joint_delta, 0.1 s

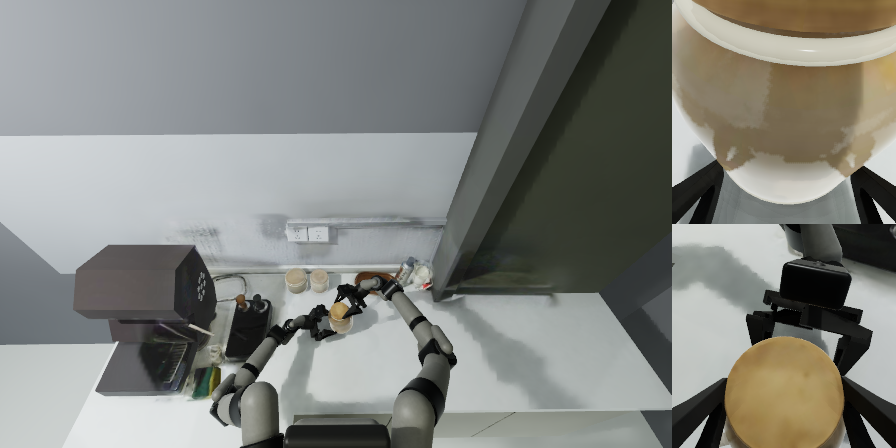R joints -45 26 -43 -68 13 -9 -86, 485 -17 156, -35 70 -63, 90 44 -1, 68. L joints -14 33 -32 -89 14 -1 -53, 479 18 47, 16 -90 -42, -98 -17 0, 81. Camera -87 1 1227, 70 0 -72, 0 -100 0

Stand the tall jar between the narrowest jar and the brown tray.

R499505498492504497509484 L499501499501498502502499
